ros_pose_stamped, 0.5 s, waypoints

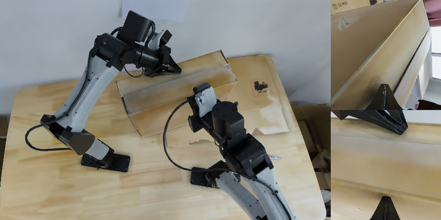R 185 -71 341, 68 59 -44, 65 -76 0, 0. L 274 -16 363, 14 -80 -59, -6 -60 80, 0. Camera -99 -40 970, 36 6 -93, 16 -99 0
right_pose: {position: {x: 0.1846, y: -0.0712, z: 0.3410}, orientation: {x: -0.795, y: -0.293, z: -0.498, w: 0.185}}
right_gripper: {position: 0.0000}
left_pose: {position: {x: 0.2741, y: -0.0156, z: 0.3629}, orientation: {x: 0.890, y: 0.006, z: 0.078, w: 0.449}}
left_gripper: {position: 0.0000}

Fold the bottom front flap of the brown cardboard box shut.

right_pose: {position: {x: 0.1757, y: -0.1000, z: 0.3326}, orientation: {x: -0.810, y: -0.247, z: -0.508, w: 0.157}}
left_pose: {position: {x: 0.2642, y: 0.0088, z: 0.3827}, orientation: {x: 0.922, y: -0.065, z: 0.211, w: 0.319}}
